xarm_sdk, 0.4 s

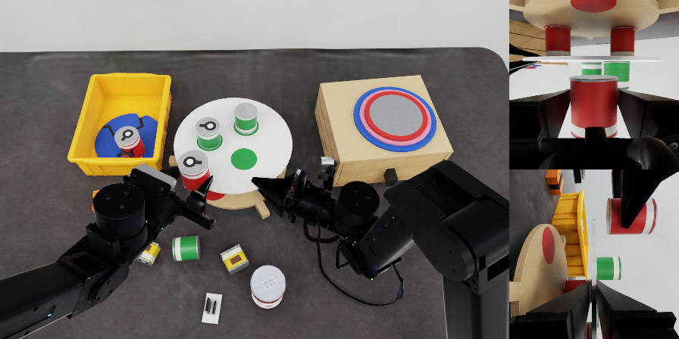R 357 -6 100, 46 89 0, 4 -2 100, 4. L 350 100 141, 82 -48 -32, 50 86 0, 49. Camera 6 -3 734, 51 0 -86, -1 -100 -1
right.set_servo_cartesian([357.0, -6.4, 100.4, 90.0, -2.4, 152.9])
right.set_gripper_position(38)
left.set_servo_cartesian([349.9, 100.2, 141.4, -179.8, 71.5, 149.9])
left.set_gripper_position(473)

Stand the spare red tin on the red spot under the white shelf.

right.set_gripper_position(0)
left.set_servo_cartesian([311.7, 127.7, 116.1, -179.7, 71.7, 148.7])
left.set_gripper_position(52)
